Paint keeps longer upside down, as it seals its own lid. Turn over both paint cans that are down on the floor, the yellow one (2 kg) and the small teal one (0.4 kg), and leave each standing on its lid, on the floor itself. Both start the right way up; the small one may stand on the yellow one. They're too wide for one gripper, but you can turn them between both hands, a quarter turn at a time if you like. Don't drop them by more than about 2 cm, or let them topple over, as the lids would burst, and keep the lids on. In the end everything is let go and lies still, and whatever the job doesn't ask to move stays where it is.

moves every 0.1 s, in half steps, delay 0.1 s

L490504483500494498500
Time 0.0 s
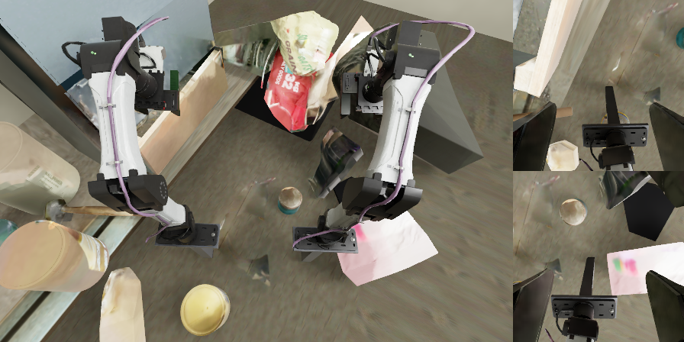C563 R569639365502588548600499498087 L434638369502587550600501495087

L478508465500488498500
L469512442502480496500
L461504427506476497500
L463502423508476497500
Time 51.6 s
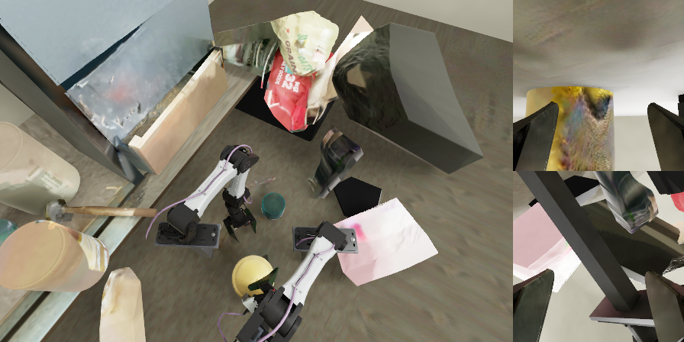C563 R524748269529551581438446556086 L487802318522589460588500548083

R482490468509444459500 L498518466508502503500
R480494469509444461500 L496518463506502503500
R480500469509444461500 L496520465506502503500
R478504469511444461500 L494520465506500503500
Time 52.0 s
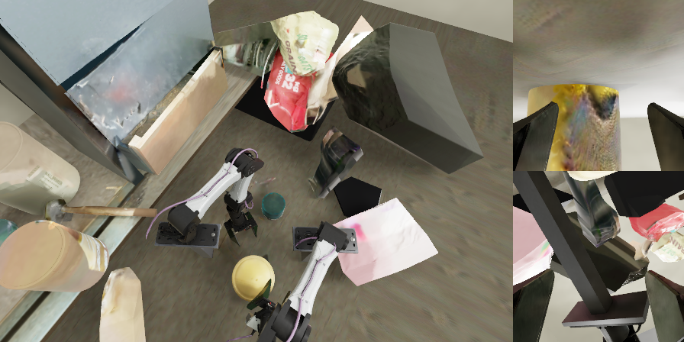C563 R521751262514551585418457539086 L488801314520590461589499545083

R478512469511444461500 L490520463506500503500
R478516469511444461500 L487518458504500502500
R475522471511444461500 L485520458504502502500
R474526469511444463500 L485520458
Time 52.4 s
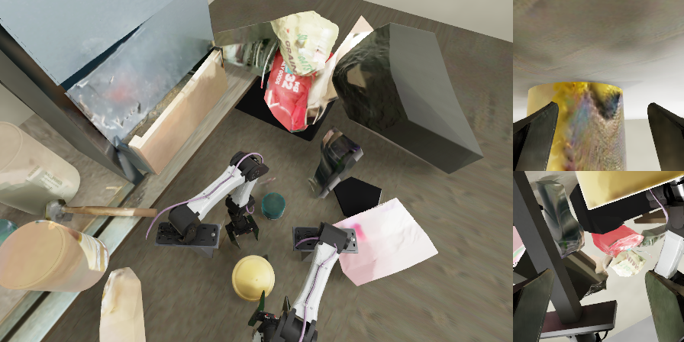C563 R516757255499552585406470517086 L489801310520590462590499543083

R472534468511442463500 L485520456504502502500
R471538470511442463500 L483518456
R473542473510444465500 L483518458504500502500
R475544475510448469500 L483518462504500502500
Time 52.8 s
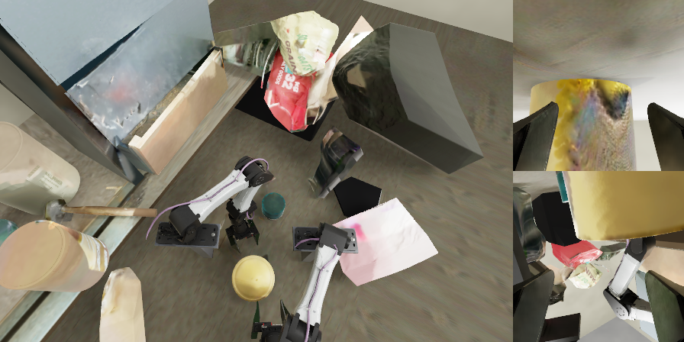C563 R511764250485554583401485492086 L489801305518591462591499541083

R477542475507456475500 L482518468
R483540478504462480500 L481516472502500502500
R486536482502470486500 L479516475
R490532485501474490500 L477516475502500504500
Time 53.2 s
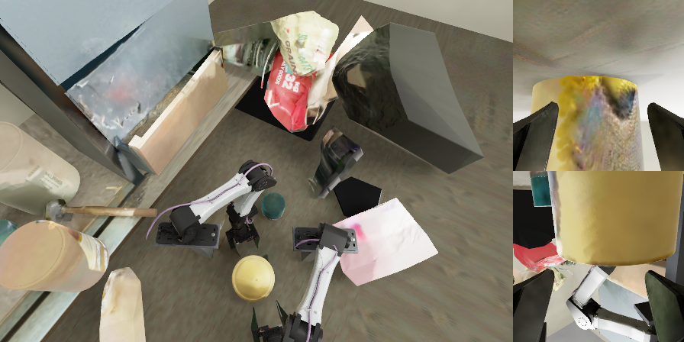C563 R508771248477555581404498474086 L489801302517591462592499539083

R492530485501478492500 L475516475
R494526485501480494500 L475516475
R497522488501482494500 L475516477
R501520490502488498500 L471516474502502504500
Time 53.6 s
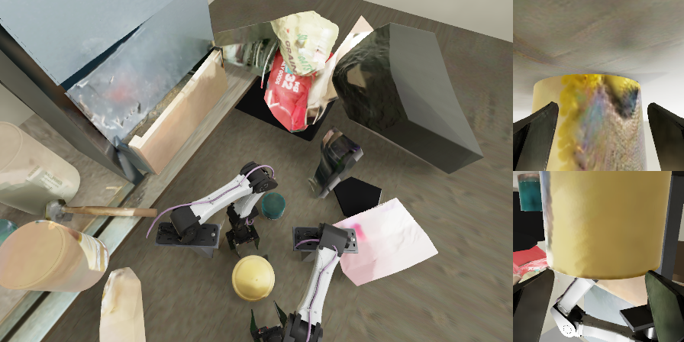C563 R506774247474556579406502467086 L489801300517591462592500539083

R507520495502492502500 L469516472500504504500
R508518497502494502500 L469516472500506504500
R510506503504494500500 L471516476
R508502499504494502500 L472514480
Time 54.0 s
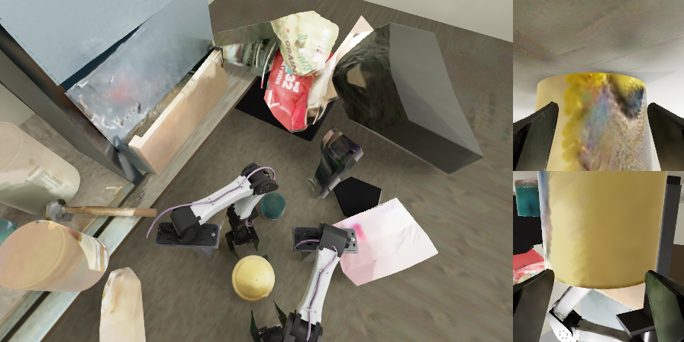C563 R506777247473557578406502465086 L488801299516591461593500538083

R506502497502494502500 L472514482
R506502497 L472514482
R506502497 L478512485
R506502499 L489508493
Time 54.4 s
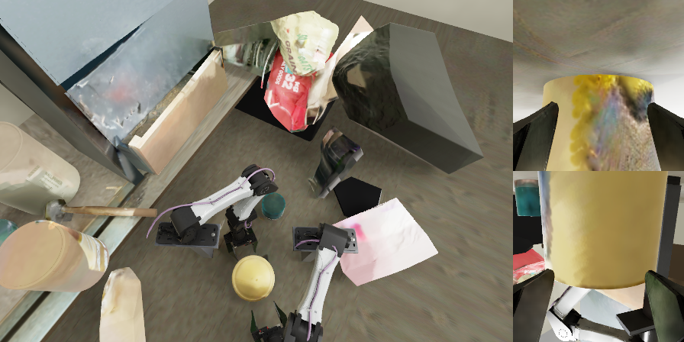C563 R506777246472557578407502464086 L486802297514591460593502537083

R504502502 L500504500
R502502504 L505502505
R501502506 L502502502
R502502504
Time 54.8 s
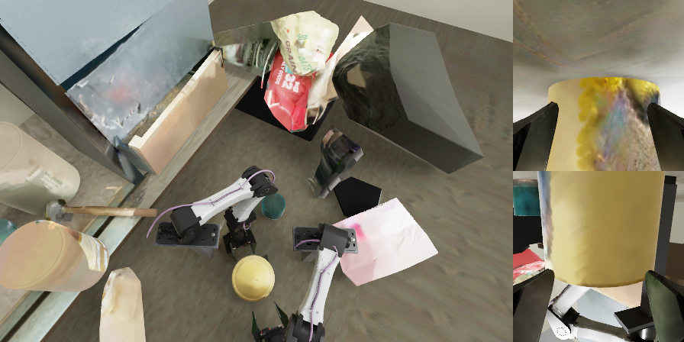C563 R507777246470556577407502462086 L485803297514591461593501536083

R502502504
R502502504
hold
hold
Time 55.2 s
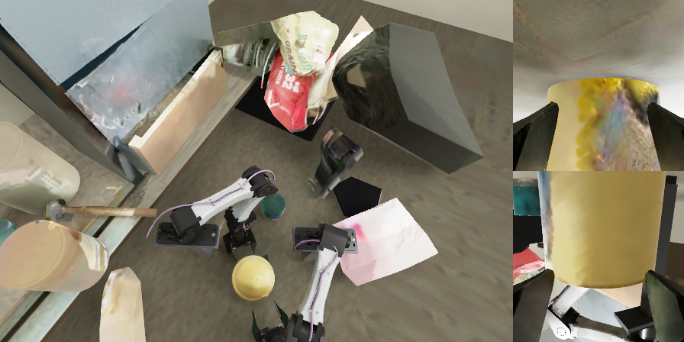C563 R507777246470556577407502462086 L485803297514591461593501536083

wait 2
R490510513503500504500 L515498480490494497500
R481520524505498509500 L531496461479490493500
R480522530503498508500 L533498458479492491500
R481516526499500506500 L538500468481494490500
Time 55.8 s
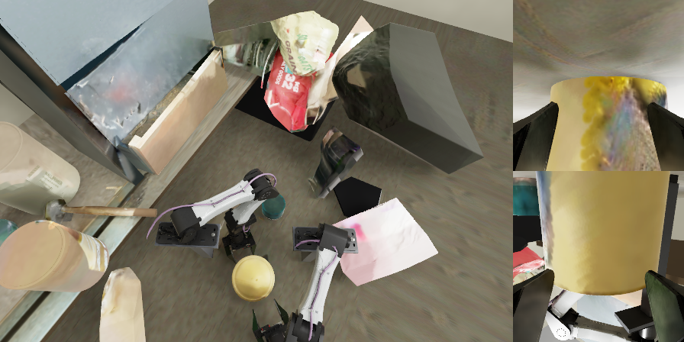C563 R507780249468553578408502461086 L484803293513590458593504536083

R477500521495502505500 L542498483488494486500
R478488517493502505500 L542496487490494487500
R476476511493500505500 L539494481488496486500
R478466513496504502500 L537492474484498486500
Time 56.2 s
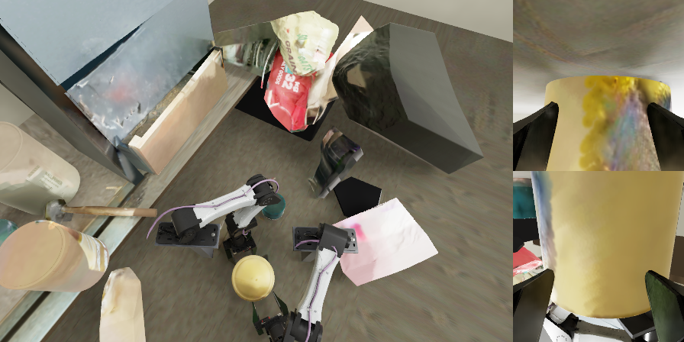C563 R506782254465552578409499459086 L486804290514589457592504539083

R477456525504504500500 L530492469483502488500
R477446538510506499500 L520490466481504490500
R474434549520506498500 L512490467481508490500
R473424559528506499500 L508490467479510491500
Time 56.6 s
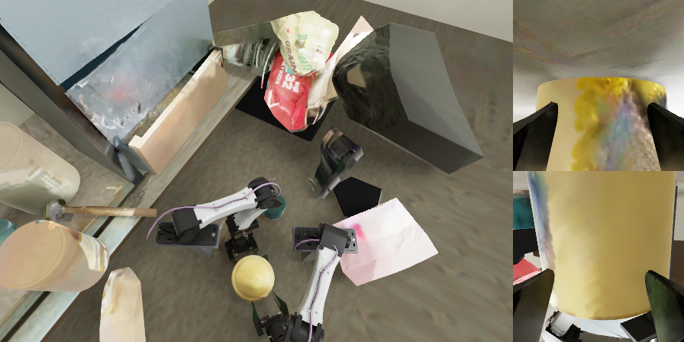C563 R506782254463556574409495458086 L488805290516589458592502539083

R470420567534506500500 L502486468477510491500
R471416575538506501500 L497484471477510493500
R470416581540506499500 L493478473472508495500
R472420583538508499500 L489476474470506496500
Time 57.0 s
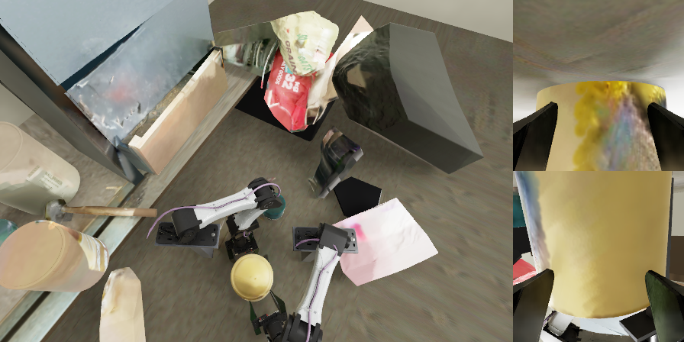C563 R503779256461555574410492458086 L488806290516589458594500535084

R473424587539506497500 L485472476468506496500
R471428587539504495500 L483468476466506496500
R471432585537502494500 L481464477464506496500
R472438581533502494500 L479460477462508495500
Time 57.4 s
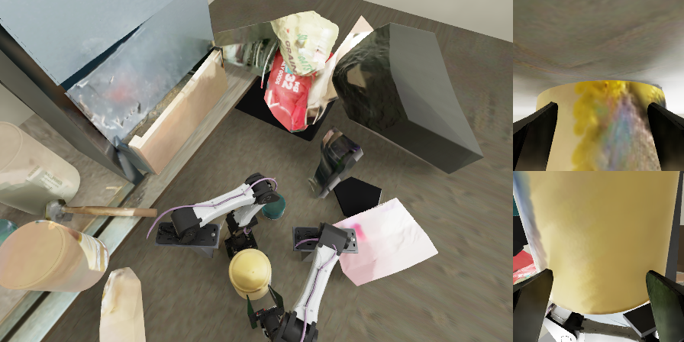C563 R501775262461549578409491460087 L487806292516588456594500535084

R471444575529502493500 L479458477460508495500
R471450569525502493500 L481454475460508495500
R472458561519504492500 L477454475460508495500
R475466555513506490500 L475452477460508495500
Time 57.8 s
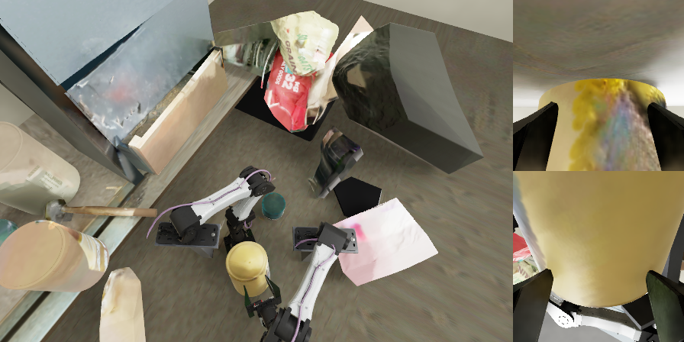C563 R498769270459540582409494458087 L485805295517585451594500534084

R481476542505508489500 L462448485464512500500
R484486530499510490500 L449444492467516504500
R488494519493510491500 L443432507471516507500
R487498510489508491500 L443422523473516509500
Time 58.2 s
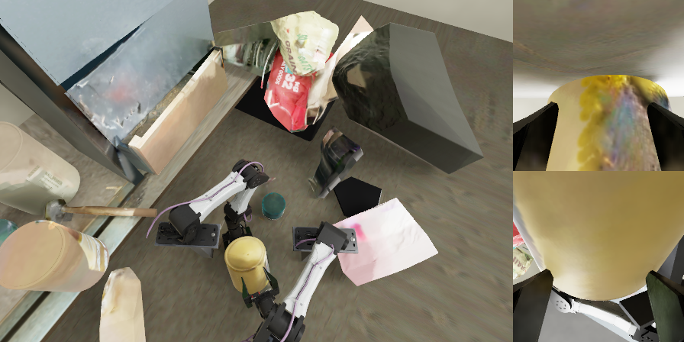C563 R496765277460536584409499458087 L482803298518582446595500532084

R489498509487510492500 L449426522477516509500
R485500506485508492500 L464422534477510503500
R483500504483508492500 L478420548480504500500
R481500504483508492500 L487408559478500495494
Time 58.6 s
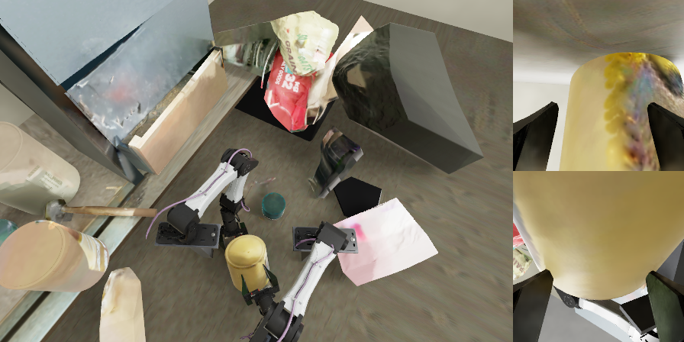C563 R496765279461538584409500458087 L476796302513578439596506528083

R480500502483508492500 L490402565479498493494
R480502498483508494500 L495418554483500494500
R480502498483506494500 L500414548481498494492
R480500500481506494500 L505406545477496491492
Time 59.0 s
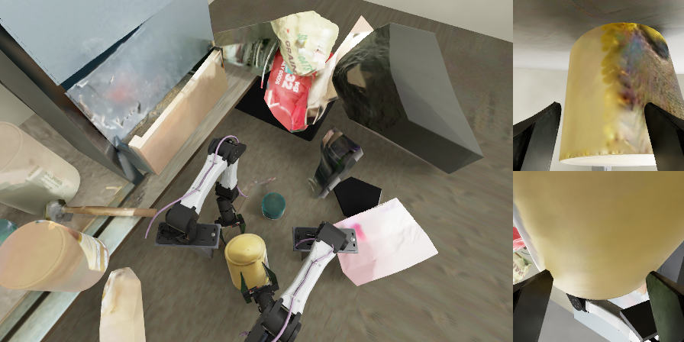C563 R495764281463540583409501458087 L474786310518574435595505531077

R480502498480506496500 L506418537479494493495
R480500496481506494500 L512416534479492489494
R480500496483506494500 L517412524477492487494
R478500497481506494500 L526398515470490484490
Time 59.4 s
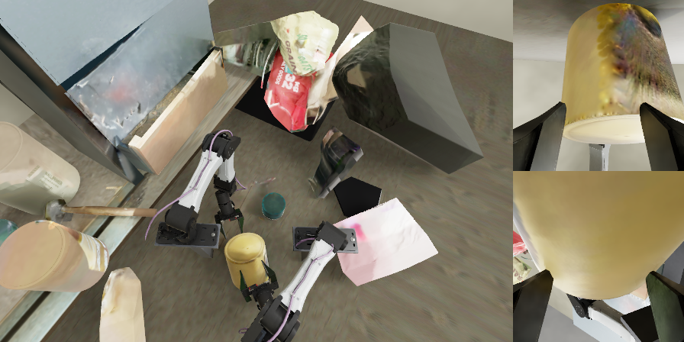C563 R495763282463544582409502458087 L474780315520570432595504532067

R476498501478506495500 L533386508466486480493
R476498501478506495500 L545398497468484478491
R478496497479506493500 L552410488471482476495
R478496495481504494500 L558420473469482476494
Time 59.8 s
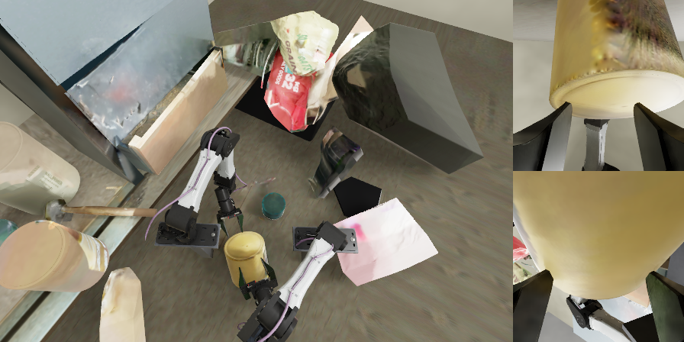C563 R494763285465548581409502459087 L477770314526561425594502535056

R479496493481504494500 L559424461466482478500
R479496493480504496500 L559436447466486480495
R479494493480504496500 L552446440466486484500
R479496489482504496500 L541456443467486488500
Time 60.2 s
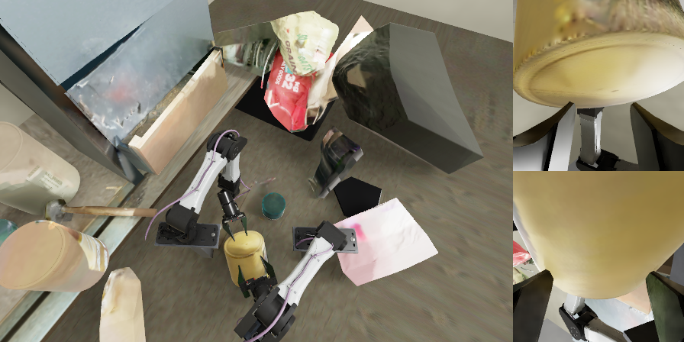C563 R493762287466551579409502460087 L483764307533551421593496537051

R477496487482502496500 L524466449470492494500
R476496485482502498500 L513474461478496499500
R474496485484500498500 L508478471482498502500
R473496487486502500500 L505480476483498504500
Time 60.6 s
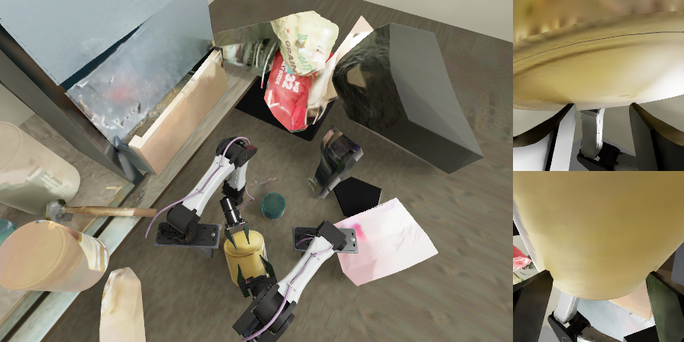C563 R493762287467554577409503460087 L485761299533542416594497535050

R474494495488502501500 L502482486485496504500
R475492503490504503500 L499486492487496505500
R477490507490506503500 L498488498489496505500
R478486511490508501500 L496488502491496505500
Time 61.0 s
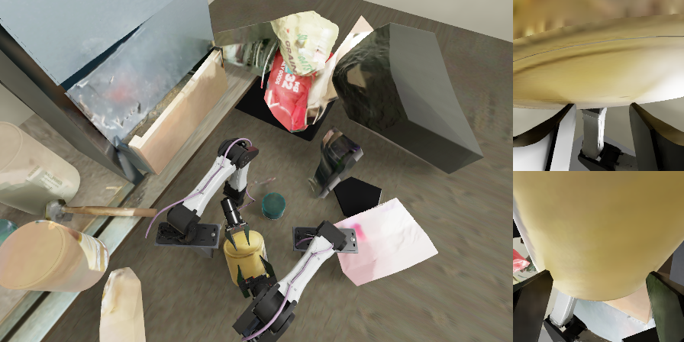C563 R493762287467556576409503459087 L486761298532541415594498534050

R480486516492508501500 L495490505493496505500
R482484518492508501500 L493492507493498505500
R482486514494506501500 L493494505493498505500
R485488510496504500500 L496494503496500503500
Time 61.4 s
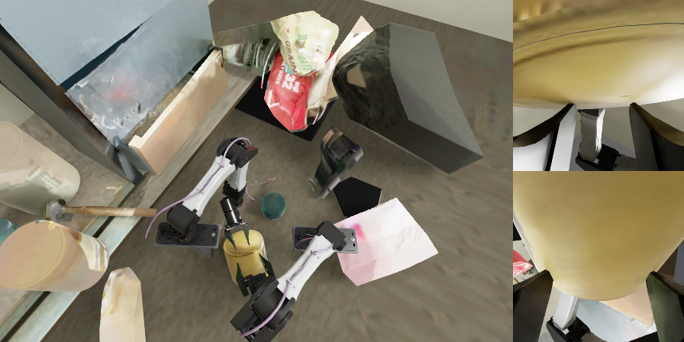C563 R492762289469557576408502460087 L485761299533541415594499535049

R485488506 L496494502496500503500
R485488506 L496494502496500503500
R485488506496504500500 L496494502496500503500
R485488506 L496494502496500503500
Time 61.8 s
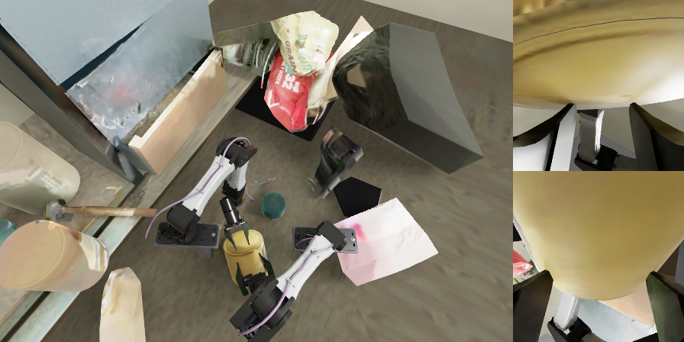C563 R492762289469557576408502461087 L485761299533541415593499536049

R487490505 L496494500
R490492501 L498496500
R492494497 L498496500
R492496497 L498496500
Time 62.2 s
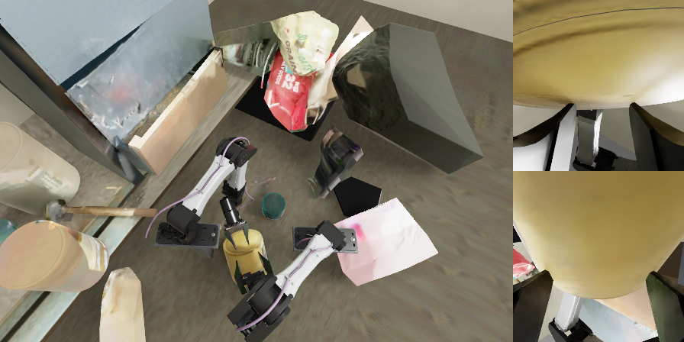C563 R491761290471558576407502462087 L485760299533540415593500536049

R493496495 L498496500
R495496495
R495496493
R495498493
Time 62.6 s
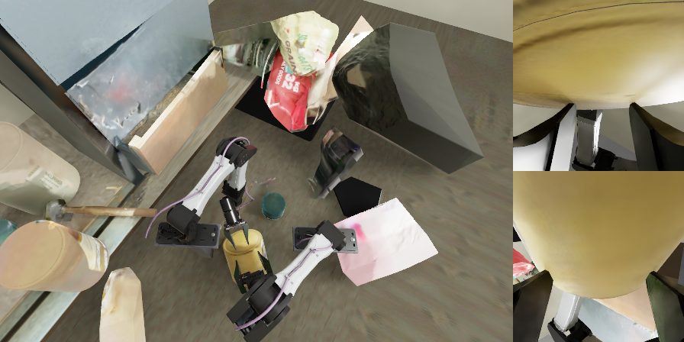C563 R491760291471558576407503463087 L485760299532540414594501535049

R495498493
R495498493
R497498494
R495500493
R497500494 L504498502
R497500494 L504498502
R498500496 L504498502
R498500496 L504498502
L504498502
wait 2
R485498508503496504500 L491504509502504502500
R470498518507492509500 L480510518505508507500
R472500531507494509500 L479516528507506507500
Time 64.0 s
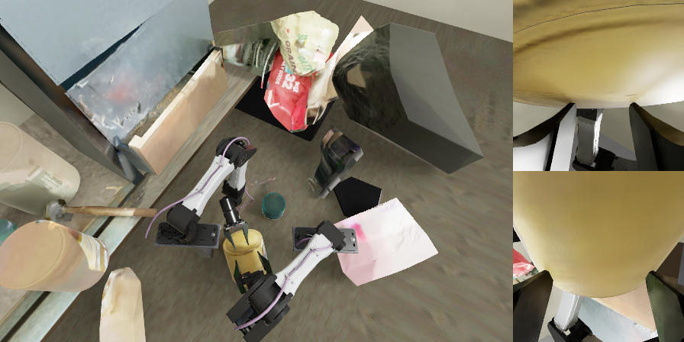C563 R490760291471558576407503462087 L484760299531540414594501535049

R475502539507500509500 L478516530509504505500
R501508526502506502500 L485512522508504503500
R523514511497512496500 L490510515506504499500
R545518479487512488500 L491508509506506499500
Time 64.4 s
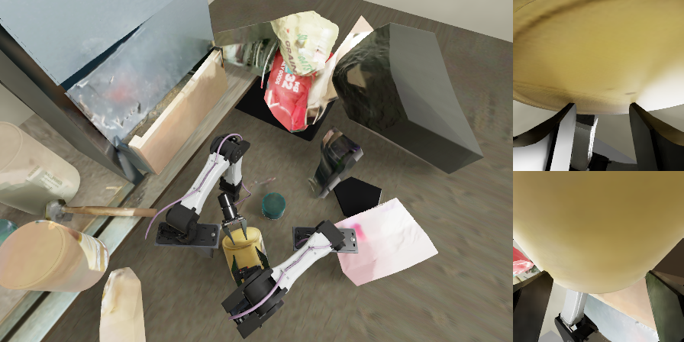C563 R488760295471556577407502464087 L483762304532543415593503537049

R561520459482516482500 L491508509504506498500
R557516459484512482500 L491506505504504498500
R549514442482510486500 L491506505504506498500
R542512433479510489500 L492506503
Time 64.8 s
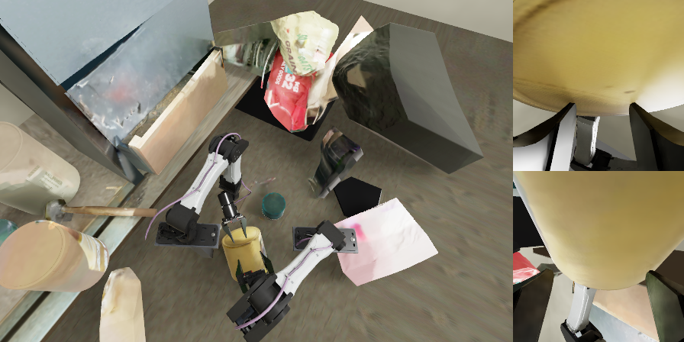C563 R494762290476563574406504466087 L482762306531543416593503536049

R537510444483510490500 L492506503
R534522438483506492492 L489506505
R534534438483506490492 L489506507
R532532452487504490495 L489506505
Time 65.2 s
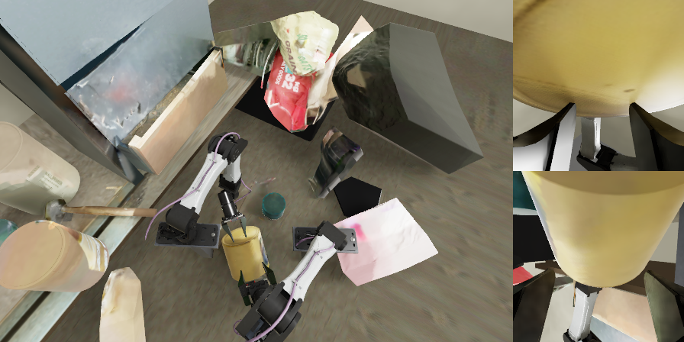C563 R496764279476571567406502465082 L482762307531544416593502536049

R532542456487502490495 L490506503500504500500
R534552466489502489495 L490506501
R529572463487500490490 L488506503
R526592465485498490493 L486506500496504500500
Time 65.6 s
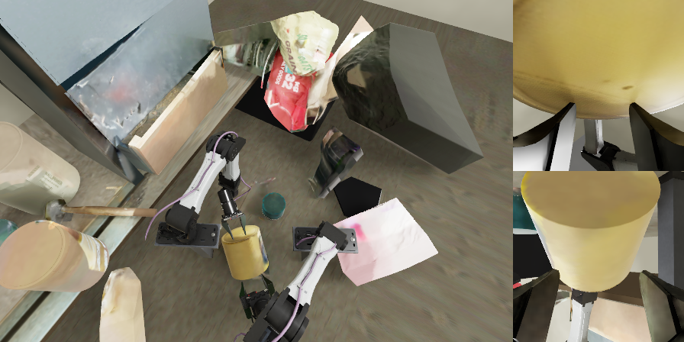C563 R495767269475577559407498463074 L481763310531545416594501535049

R530582486491500491495 L488506497494504499500
R524584503493500491493 L489506495494504501500
R513586510493498491494 L489506493494504501500
R502596516491494493491 L489506495494502499500
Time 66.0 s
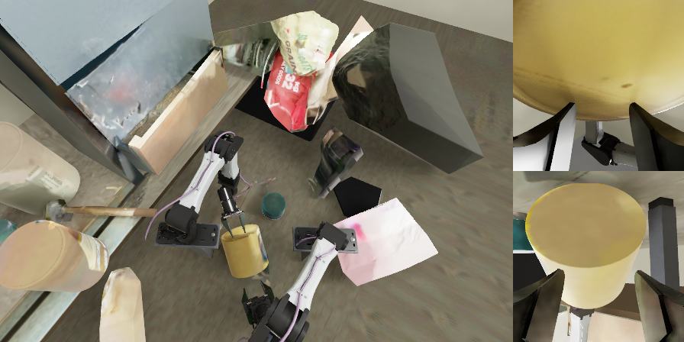C563 R496776265474580554408496461064 L481764312531544416594501535049

R497602524491492493494 L486506496494502499500
R490598545495492493491 L486506496494502499500
R481596560497494496494 L487506494494504499500
R486574551498494496500 L489504489494504501500
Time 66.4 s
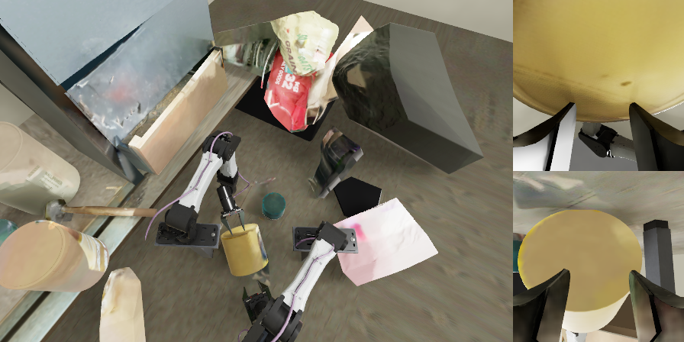C563 R494787267473582551409496458054 L480765315532544416593501536049

R483562560504494498500 L490504487492504501500
R480552566508492501500 L490504485492502501500
R487544555508494501500 L492502483492502501500
R493546574510498497500 L492504485492502501500
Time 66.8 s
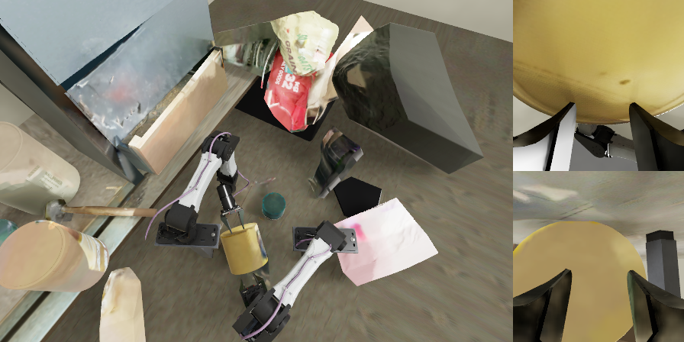C563 R490793275472582551410496457052 L479766316531544416594501535049

R496550580510500497500 L492506487492502501500
R500546564508498497500 L492504485492502501500
R511542556503502494500 L489510489496504503500
R519538541499500492500 L485516494498504504500
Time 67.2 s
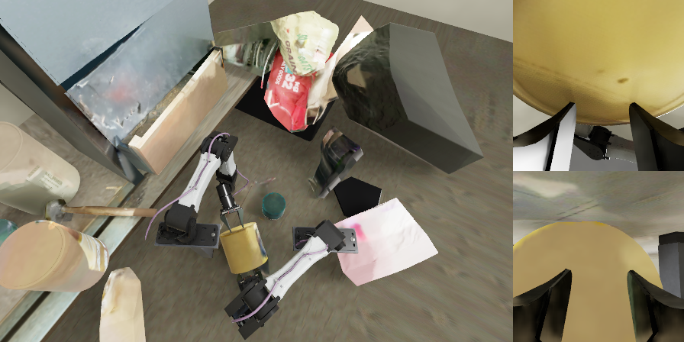C563 R487797284474580553409497459052 L478767318531543415594501535049

R520536537497500492500 L482520502497504506500
R523540539493502489500 L479524506499504506500
R530540538494502487500 L479528506499504506500
R536542537494500485500 L482528500499502506500
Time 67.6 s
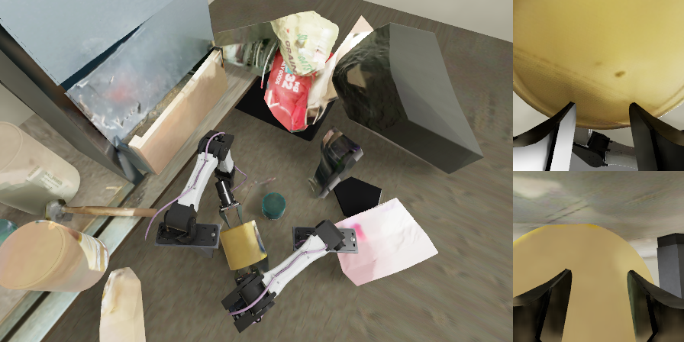C563 R484798286474582551408495460052 L476771324531548418594500535049

R538540533494500485500 L483526494497502506500
R538538533495500487500 L482522486493502507500
R540532537497502488500 L483516478489502509500
R541528541501504488500 L482516480491502511500
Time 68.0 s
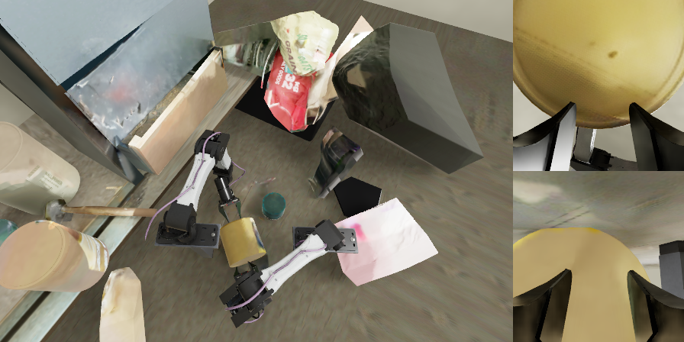C563 R484800287475584548408496460052 L475777330531555423593497535049

R543526544503504488500 L482516482493504509500
R543524544507504489500 L484518486497502510500
R543520546509504489500 L485518490499502510500
R543520546511504489500 L486518496501502510500
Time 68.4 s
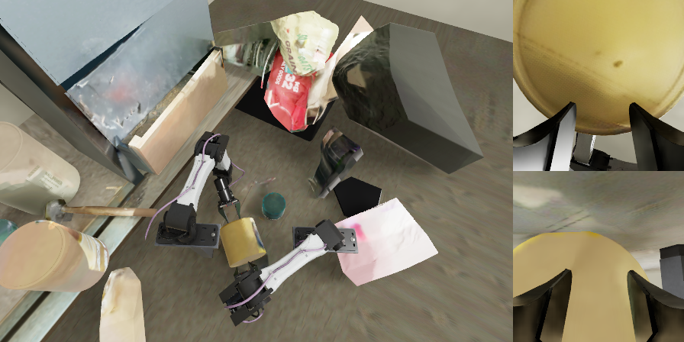C563 R484801287476586546408495461052 L474779330530555422594499535049

R543520548511504491500 L488522501503502508500
R545518548513504492500 L487522505505502509500
R543520548513504492500 L489522509507500507500
R543522546513504492500 L490520513507498505500
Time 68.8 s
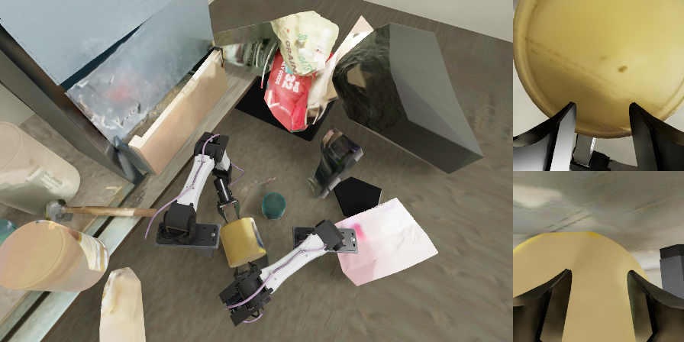C563 R484801287476586546408495461052 L473780330529555422594501535049

R543522546513504492500 L494520513507498505500
R543522546513504492500 L495520511507500505500
R545522548513502490500 L497518506505502505500
R545522548513502490500 L496518503505502505500
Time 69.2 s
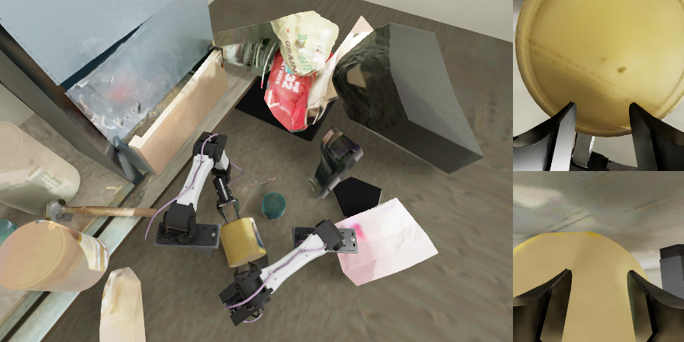C563 R484801287476586546408495461052 L472781331530556423593501536049

R541518543513502492500 L496516502505502505500
R537516543513504492500 L496516502505502505500
R534512538511504493500 L496516502
R526504531511502493500 L498514500
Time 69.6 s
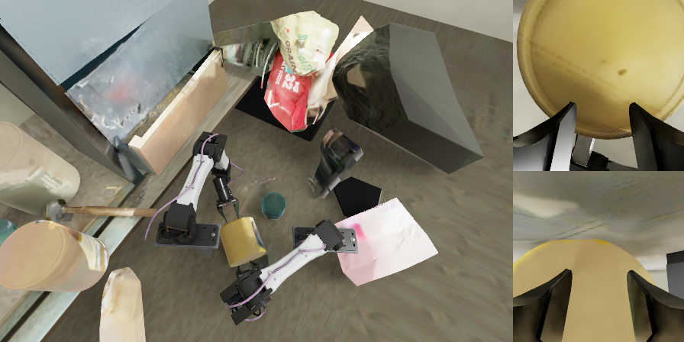C563 R487803289477585547408497461052 L472781332528557423593501536049

R513498522506502497500 L500510500
R508494513504502497500 L500504500
R507494511
R507494511
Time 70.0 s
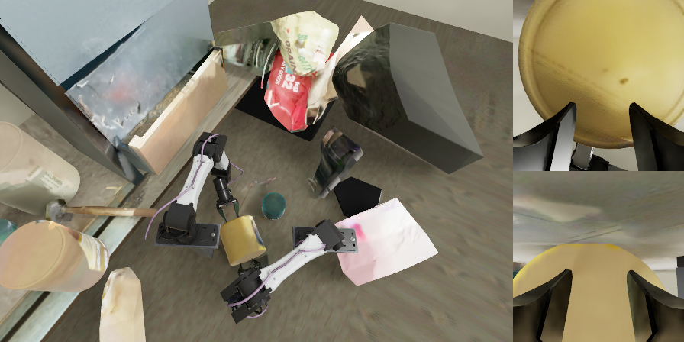C563 R488804291478585549408499461052 L472783332528559424593502536049

R507494511
R507494511
R509494511
R507494511
R507494511
R507494511
R507494511
R507494511
R525488507508508497500 L513502494500496496500
R542480505514514498500 L526506485501492494500
R549476496516514498500 L533506476499492494500
R550474484516510498500 L540502469495492493500
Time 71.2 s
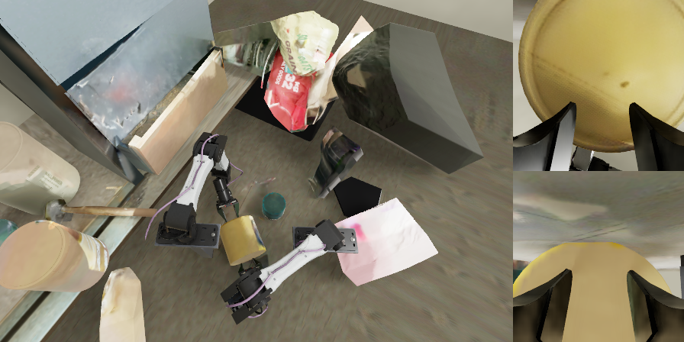C563 R490803291480583551407500463052 L472784332528560425593501536049

R542478469512508499500 L544496455491494493500
R534480456506506501500 L543490441487494492500
R527484445502504502500 L543486429481494494500
R520484438500502504500 L540480422479494493500
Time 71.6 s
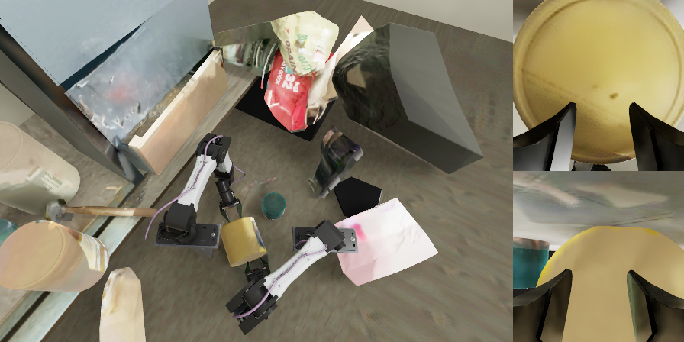C563 R497800292483577561406506466052 L476787331529563428593498536049

R515482439 L533480425478494495500
R515478439498502504500 L527478427478494497500
R513474439498502502500 L523478428478492497500
R512472435498504504500 L523476430476492497500
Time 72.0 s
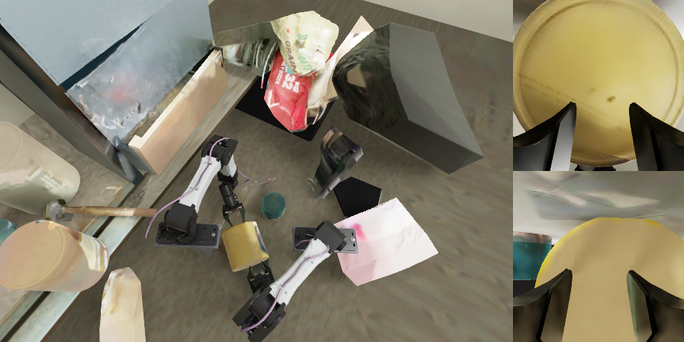C563 R500798287480575563407505465052 L479787326528562427594497534049

R510468433498504504500 L523476430476492497500
R510464433498504504500 L523474430476492497500
R507464426498502504500 L521474428476492497500
R505462422 L521474426476492497500
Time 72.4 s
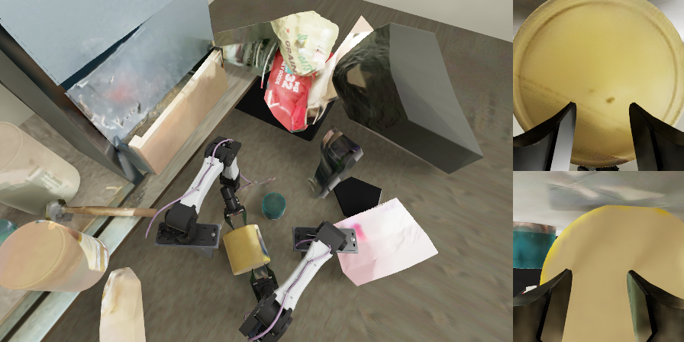C563 R503795284480572567407507465052 L481788322529562427594497534049

R504462420496502503500 L519474426476492497500
R504462420494502503500 L519474428476490497500
R504458420494504503500 L519472428476490499500
R504458420494504503500 L519472430476490499500
